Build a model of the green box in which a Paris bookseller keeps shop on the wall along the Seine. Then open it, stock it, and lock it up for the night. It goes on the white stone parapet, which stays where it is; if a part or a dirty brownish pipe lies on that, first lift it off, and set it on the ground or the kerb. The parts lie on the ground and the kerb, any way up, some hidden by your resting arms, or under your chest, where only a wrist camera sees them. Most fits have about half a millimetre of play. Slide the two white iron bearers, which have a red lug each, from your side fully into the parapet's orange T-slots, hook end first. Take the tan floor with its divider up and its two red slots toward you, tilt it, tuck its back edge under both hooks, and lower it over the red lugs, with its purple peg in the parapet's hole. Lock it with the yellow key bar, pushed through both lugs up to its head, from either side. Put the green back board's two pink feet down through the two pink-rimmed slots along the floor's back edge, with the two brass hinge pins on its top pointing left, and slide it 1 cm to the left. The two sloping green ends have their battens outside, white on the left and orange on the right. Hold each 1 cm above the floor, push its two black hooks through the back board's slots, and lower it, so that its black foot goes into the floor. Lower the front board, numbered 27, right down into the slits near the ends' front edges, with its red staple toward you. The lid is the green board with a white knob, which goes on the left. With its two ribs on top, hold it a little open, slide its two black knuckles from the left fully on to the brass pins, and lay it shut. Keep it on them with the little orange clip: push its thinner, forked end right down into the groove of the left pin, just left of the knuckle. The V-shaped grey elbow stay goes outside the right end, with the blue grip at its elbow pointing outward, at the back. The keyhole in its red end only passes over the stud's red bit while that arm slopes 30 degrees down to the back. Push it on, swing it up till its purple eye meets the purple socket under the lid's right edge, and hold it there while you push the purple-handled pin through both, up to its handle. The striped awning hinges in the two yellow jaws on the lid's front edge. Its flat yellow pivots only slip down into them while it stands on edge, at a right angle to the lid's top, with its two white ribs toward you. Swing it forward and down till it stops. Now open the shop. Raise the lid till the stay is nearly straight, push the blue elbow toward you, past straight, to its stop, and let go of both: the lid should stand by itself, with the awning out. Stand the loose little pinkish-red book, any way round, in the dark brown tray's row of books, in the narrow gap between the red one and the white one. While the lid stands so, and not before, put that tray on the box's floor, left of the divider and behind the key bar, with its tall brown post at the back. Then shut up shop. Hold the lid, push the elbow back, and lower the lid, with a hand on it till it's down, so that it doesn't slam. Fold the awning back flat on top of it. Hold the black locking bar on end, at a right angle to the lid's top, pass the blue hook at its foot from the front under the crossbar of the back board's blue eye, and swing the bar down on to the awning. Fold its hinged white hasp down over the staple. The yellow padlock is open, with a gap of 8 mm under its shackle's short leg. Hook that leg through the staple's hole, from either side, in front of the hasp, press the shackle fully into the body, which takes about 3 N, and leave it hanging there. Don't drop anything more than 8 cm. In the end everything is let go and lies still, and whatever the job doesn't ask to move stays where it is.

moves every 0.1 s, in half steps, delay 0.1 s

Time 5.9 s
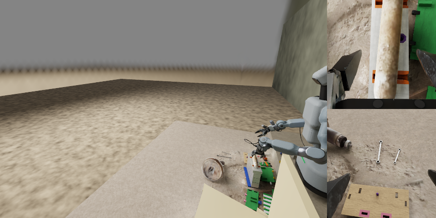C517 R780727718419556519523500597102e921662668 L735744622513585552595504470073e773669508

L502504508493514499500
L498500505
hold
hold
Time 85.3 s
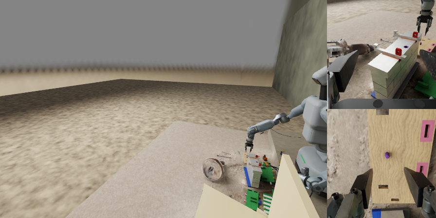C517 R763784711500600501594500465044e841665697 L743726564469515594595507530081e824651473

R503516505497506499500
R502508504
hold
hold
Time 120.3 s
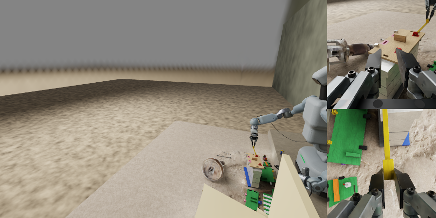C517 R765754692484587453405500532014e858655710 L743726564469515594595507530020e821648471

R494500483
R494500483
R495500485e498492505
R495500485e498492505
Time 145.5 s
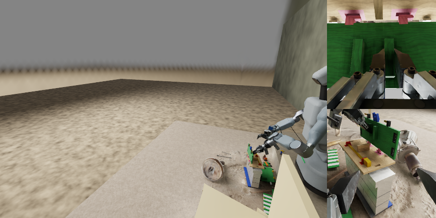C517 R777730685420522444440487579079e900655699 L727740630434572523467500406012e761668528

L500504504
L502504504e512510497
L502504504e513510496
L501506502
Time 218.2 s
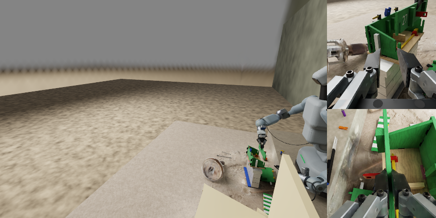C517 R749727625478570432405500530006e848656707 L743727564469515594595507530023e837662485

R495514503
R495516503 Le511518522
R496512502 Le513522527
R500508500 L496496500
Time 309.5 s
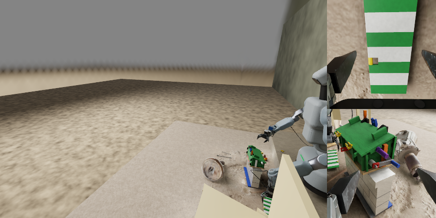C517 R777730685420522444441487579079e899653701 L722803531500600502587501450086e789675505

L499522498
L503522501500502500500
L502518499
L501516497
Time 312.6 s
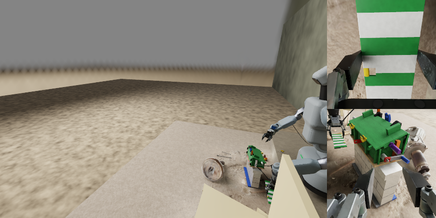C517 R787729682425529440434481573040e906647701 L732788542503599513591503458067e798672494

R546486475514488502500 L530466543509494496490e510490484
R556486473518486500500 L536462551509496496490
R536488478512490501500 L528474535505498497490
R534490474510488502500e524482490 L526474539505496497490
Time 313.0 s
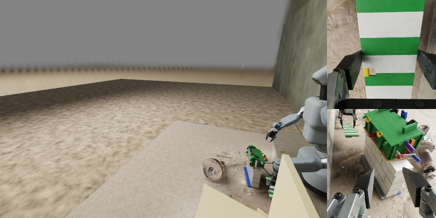C517 R796728678430536438429474565040e912641701 L738782550505598518592502462067e801670492

R539492474514486502500e530480488 L534470548506494495490
R541488471517486503500 L541464560509496496490
R527488478512490501500 L525474541507498496490
R524490477510490502500 L526476541507496496490
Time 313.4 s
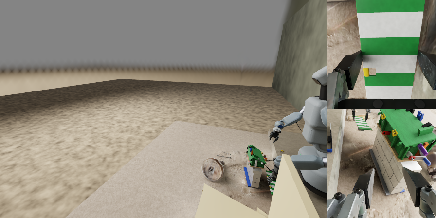C517 R803727674435542436424467556040e917636700 L745776559508597523593501464067e804671492

R526492476515486504500e522482489 L532472547507494496490
R531490472518484505500e524482486 L541468560508496494490e508500498
R517490480511490504500 L526476541505496496490e497496495
R515492480511490504500 L524478540505498497490
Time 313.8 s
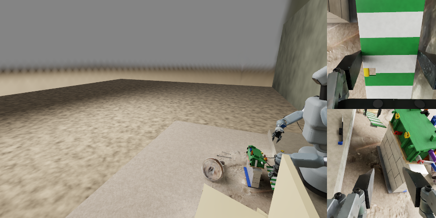C517 R809726669440548436420460545040e921632699 L751771568510596527595499468067e807671492

R518494478516488506500 L531474550507496496490
R518492473517486507500 L541470562508496494490
R512492479509490505500 L530480543506498495490
R506492479510490506500 L528480544506498495490e498500501
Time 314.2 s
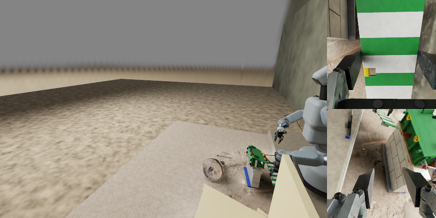C517 R813725666444553436418453533040e924629697 L757767577512594531595498470067e808672493

R507496479515486508500 L535476550508496494490e499502503
R507492474515486508500 L539470561508496494490
R504492480510490506500e500482509 L527480542505498496490
R501494479508490507500e495480513 L526480545506498495490
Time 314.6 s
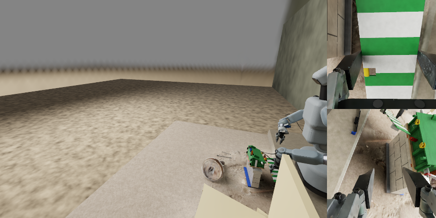C517 R814725662446557437418446521040e926629695 L763763586515592535596495473067e809673494

R505500478512486507500 L530476552508496494490
R504498471515486508500 L539472566510496493490
R499494480510490506500e494482514 L526480545506498495490
R495494480508490507500e484478526 L526480543505498493490
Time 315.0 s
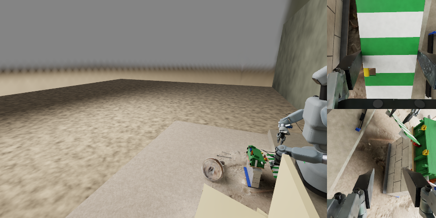C517 R815725659449560438420441509040e926627696 L770759596518590540596492475067e811676498

R497502479513486509500 L528478553507496492490
R495500471512484510500 L538472568511496490490
R492496479508490507500e481484525 L526480545508498494490
R489496481509490509500e474476533 L522480545507498492490
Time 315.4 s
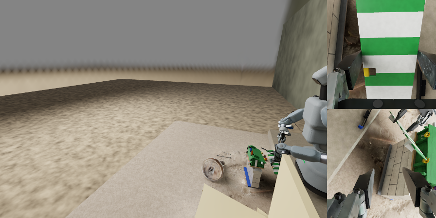C517 R813725656450562440424435497040e924625699 L776755607522586545596488477067e813679503

R491502478512484510500 L527480556508496489490
R487500473512484510500 L533476568510496488490
R487496482506490508500e481492520 L523486542505496493490
R485498483507490510500e476490525 L517486545509496491490
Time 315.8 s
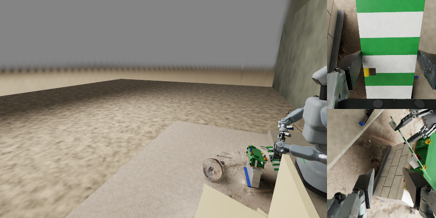C517 R811726653451564440429432485040e921624702 L780751617526583550596483478067e814682509

R485504483512484512500 L520482559511496486490
R480500477511484513500 L521480570514496482490
R482498482506490508500 L513488545508496489490
R477502480510486511500e480516510 L505498515
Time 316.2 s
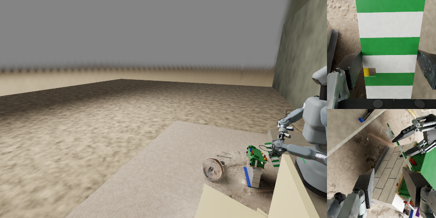C517 R808727650452565441436428474040e918626704 L784748628532576557595476479067e815685515

R465506475516476519500e473530509
R457504472517474521500
R456502475513480518500 Le489496492
R465504484509486514500 Le487496491
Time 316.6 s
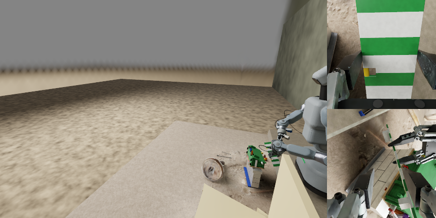C517 R802728645453566441450425457040e914633704 L785747629532575557595475480067e815685516

R472504489507488510500e471514514
R476504492506490508500e468502522
R483504493505490506500
R486504494503492505500
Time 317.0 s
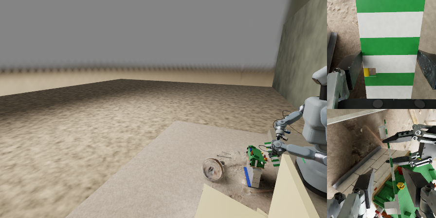C517 R796729643453565441459424449040e910638705 L785748629532576557595475480067e814685515

R486502494503494505500
R486502494503494505500e479496517
R488502493503494505500e475492521
R492504497504494503500
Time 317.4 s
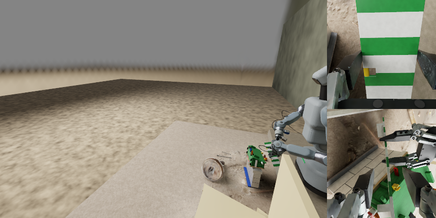C517 R793730642453565440465424446040e907640705 L785748629532576557595475480067e814685515

R496502497
hold
hold
hold
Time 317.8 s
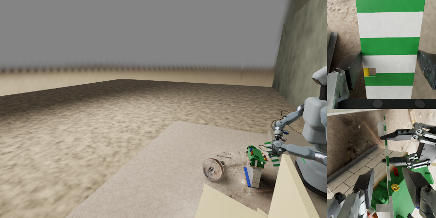C517 R793730642454565440467424444040e906640706 L785747629532576557595475480067e814685515

hold
R489516486500500500481
R478528473500500500481
R476528469498500501487
R481524478e476522501
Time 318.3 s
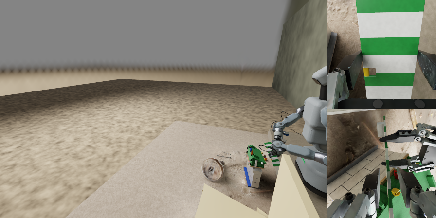C517 R790734638454565439467424444024e904645704 L785747629532576557595475480067e814685515

R490516489e477502511
R493512490
R490512489
R490512489
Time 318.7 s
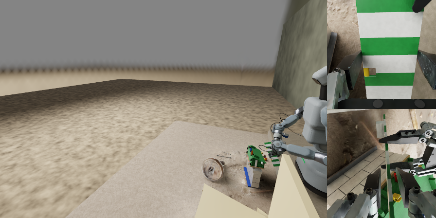C517 R787737635453564439467424444022e900648704 L785747629532576557595475480067e814685515

R495508494e485498510
R495508494e484496512
R495510494
R494510492
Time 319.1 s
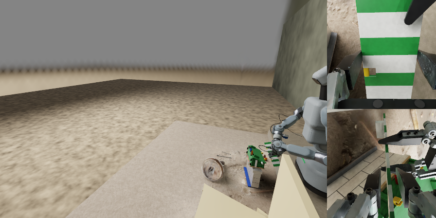C517 R786739633453564439467424444022e898650705 L785747629532576557595475480067e814685515

R492510493
R496506497
Re493494508
Re494492510
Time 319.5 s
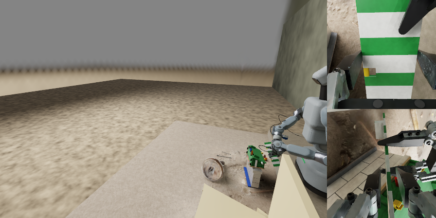C517 R785740632453564439467424444022e897651704 L785747629532576557595475480067e814685515

hold
R500498500500500500478
R498498501500502500478
R498498501500502500487
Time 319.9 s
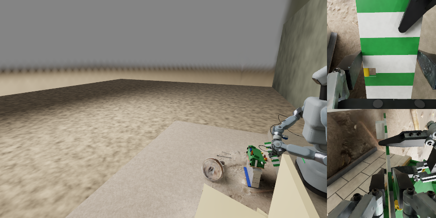C517 R785740632453564439467424444009e896651705 L785747629532576557595475480067e814685515

hold
hold
hold
hold
hold
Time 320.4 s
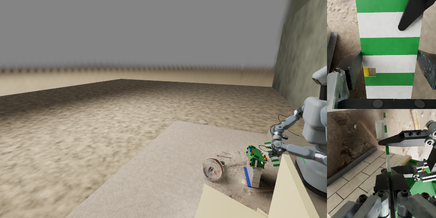C517 R785740632453565440467424444004e896651705 L785747629532576557595475480067e814685515

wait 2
L500500500500500500514
L500500500500500500512
L500500500500500500510
hold
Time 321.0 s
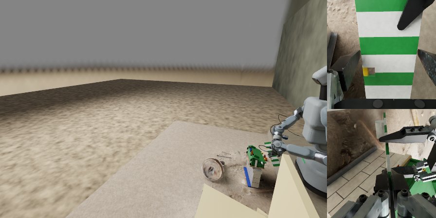C517 R785740632453564440467424445004e896650705 L785747629532575557595475480078e814685515

hold
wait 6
Re483484520
Re465468537
Re457460543
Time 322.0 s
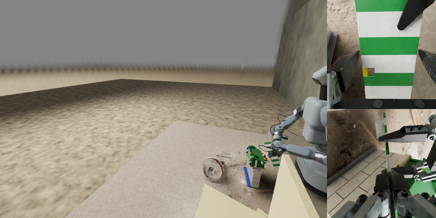C517 R785740632453564440466424445004e894648707 L785747629532575557595475480078e814685515

R504502498e453460541
R504502498e450460538
R504502498e448460534
R504502500e445460533
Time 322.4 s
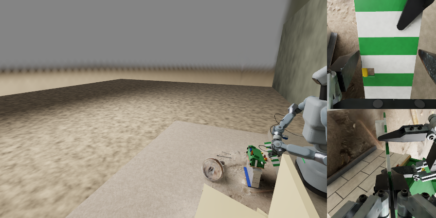C517 R784740632452564440466423445004e885640715 L785747629532575557595475480078e814685515

R504502500e443460530
R504504503e442460526
R503504501e445466520
hold
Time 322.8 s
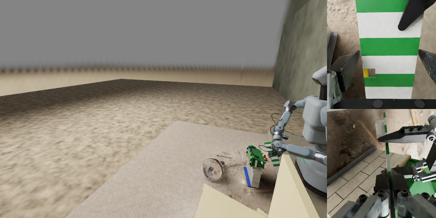C517 R785740632453564440466423445004e874633721 L785747629532575557595475480078e814685515

R502502504
hold
hold
hold
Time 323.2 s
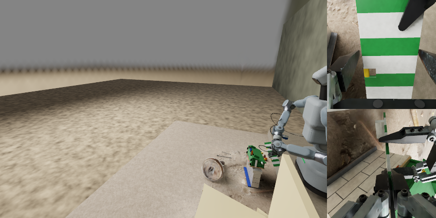C517 R785740632453564440467424444004e871631722 L785747629532575557595475480078e813684514

L489480483
R501502502 L480458468
L469444459504498503500
L472442460508496503500
L483466475505496502500
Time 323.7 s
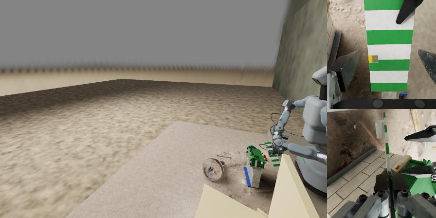C517 R785740632453564440467424445004e871631722 L781740623531575558595475480078e813682509

R490492503492506493496 L479472470510492506500
R480482505483510484496 L473466458518488509500e546470444
R475478508487510486496 L469470450518486509500e546466444
R471478505488512488496 L470478448518486509500
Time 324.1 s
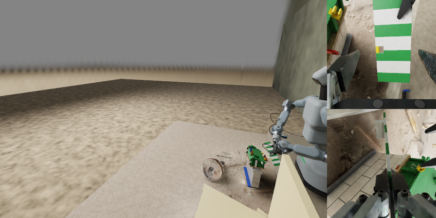C517 R783738633455563437458423452004e870630722 L776733616524570567597481485078e819678501

R477476498483512484496 L468478444518484509500
R477478498486510485496 L467484441515486508500
R475478499487510486496 L467486441517486507500
R479478493486512485496 L462490436518484509500
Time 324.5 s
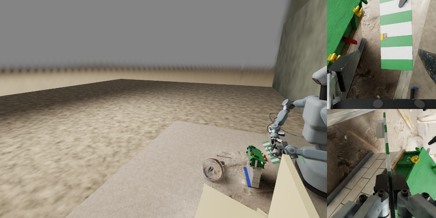C517 R779734633456561434445424465004e869630723 L770728605513561578599489492078e830672494

R479480493487512486496 L466496434515484508500
R480478490487510486496 L466498434517484507500
R479480488486510485496 L461500434517484507500
R477478489484510486496 L463506433516484506500
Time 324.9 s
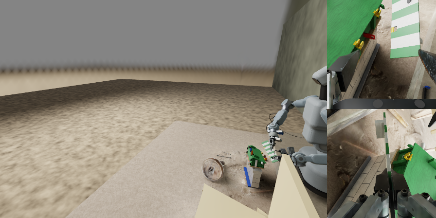C517 R776730631457559432434428479004e867630723 L763726593501550586600497501078e839668492

R479480488484512486496 L462502436517484507500
R478482486485512483496 L461506434517484507500
R480484485486510485496 L466506439517484507500
R477482485484512486496 L463508438517484507500
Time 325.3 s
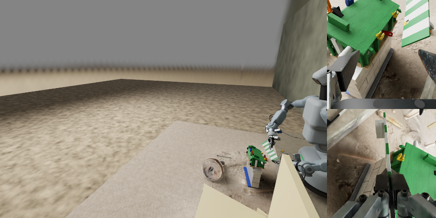C517 R772726628458556428424435494004e865631722 L755726581489538592599502511078e844666492

R479482484483514484496 L460506437520482508500
R481486485487510486496 L463506447516484506500
R480488483485510483496 L462506450519484506500e484506499
R476488483482514482496 L456500450522482509500e478510500
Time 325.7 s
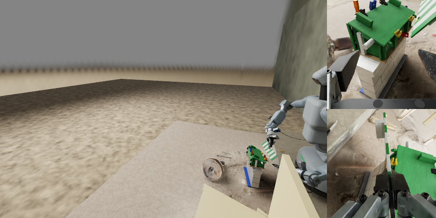C517 R768724625458552426417445508004e862633722 L748726570477524594597506522078e844668494

R480490487488510488496 L471510459514488506500
R482494486486510485496 L489508483505494502500
R477492480478516477496 L494502496
R475504485483512484496
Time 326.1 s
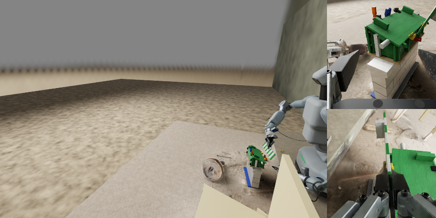C517 R763721622457549424412458523004e859635721 L743726564470515594595507530078e841669495

R483518493491506491496
R490516498495504494496 Le496494491
R493514499 Le495494489
R495512498
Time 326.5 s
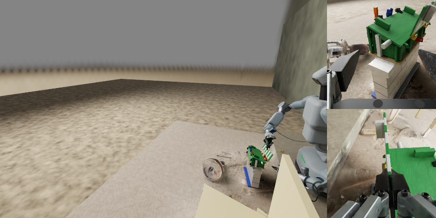C517 R760724621456547423411466530004e856638719 L742726564469515594595507530078e841669494

R495514498
R496512500
R496514500
R497512499
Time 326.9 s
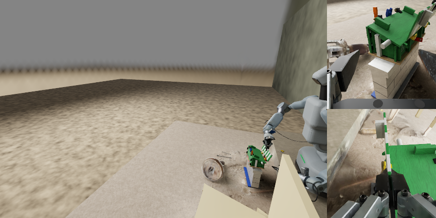C517 R759727621456547423411466530004e855639719 L743726564469515594595507530078e841668494

R498506496
hold
R503500496
R503500496
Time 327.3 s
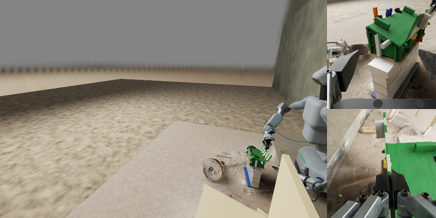C517 R758728621456547423411466530004e854640718 L743726564469515594595507530078e841668493

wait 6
R498500496
R496500495501502502496
R496500497
hold
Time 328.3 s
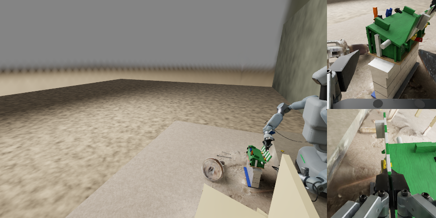C517 R758728621455547424411465531004e854641718 L743726564469515594595507530078e841668493

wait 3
R498502501
R497504504
R497506504
R496508502
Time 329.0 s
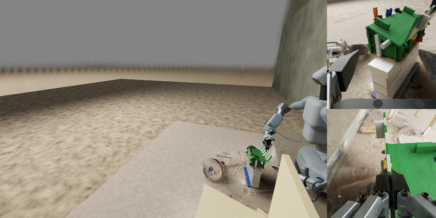C517 R758728621455546424411465531004e854641718 L743726564469515594595507530078e841668493

R497508499
R496508502
R496508502
R496510502
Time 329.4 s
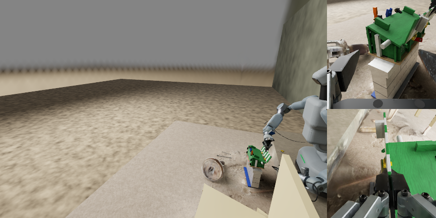C517 R757730621455546424411465531004e853642717 L743726564469515594595507530078e841668493

R497510504
R497510504
R497510504
R497510504
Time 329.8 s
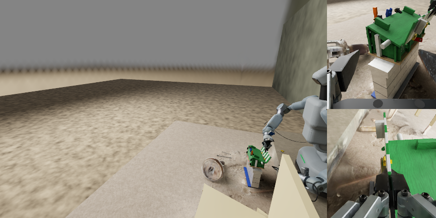C517 R757731621455546424411465531004e853642717 L743726564469515594595507530078e841668493

R497508504
R499506503
R500500500
hold
